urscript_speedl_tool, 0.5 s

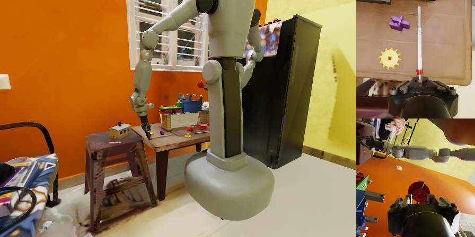R 201 63 1357, -94 -23 -26, 29 -93 -24, 36. L -201 430 1109, 18 98 11, 61 -2 -80, 10. Camera 450, 0 25 97, 100 -1 0

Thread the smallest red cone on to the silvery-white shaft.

speedl(in_tool([-0.017, 0.015, 0.010, 0.09, 0.05, -0.01]), a=5) # right
rq_move(255) # right
speedl(in_tool([0.004, 0.000, -0.020, 0.00, 0.00, 0.01]), a=5) # left
rq_move(255) # left
